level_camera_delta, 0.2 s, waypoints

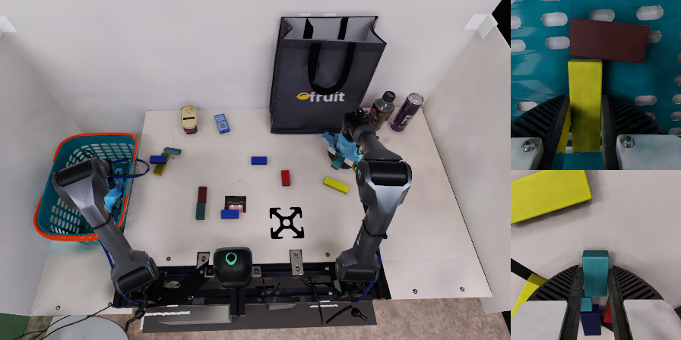R 311 917 556, 8 99 8, -73 0 68, 26. L -485 1061 461, -12 99 0, 4 0 100, 26. Camera 931, 1 87 49, 100 -2 0

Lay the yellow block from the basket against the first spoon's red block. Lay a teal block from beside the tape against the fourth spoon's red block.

R501502499499500500474 L498498505501500500474
